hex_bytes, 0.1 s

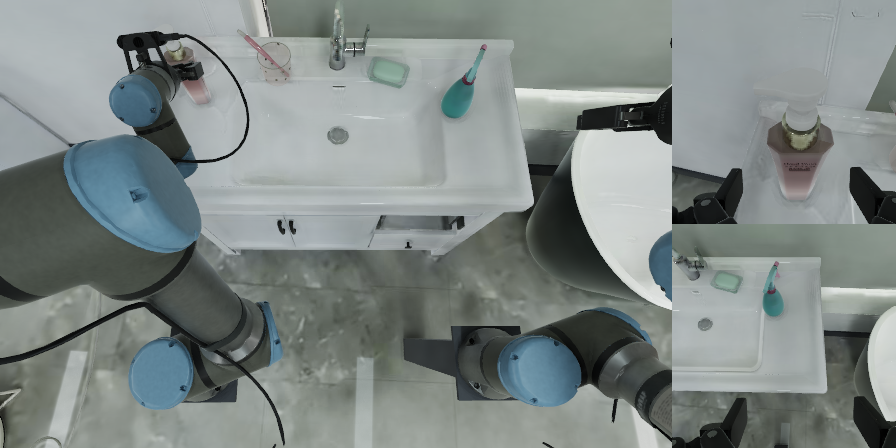R 420 474 309, -1 88 47, 100 -1 3, 88. L -374 711 601, -15 61 78, 98 1 18, 88. Camera 884, 1 96 29, 100 -1 0

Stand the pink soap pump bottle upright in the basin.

8008008008008008000007F380D80E8028087FD000
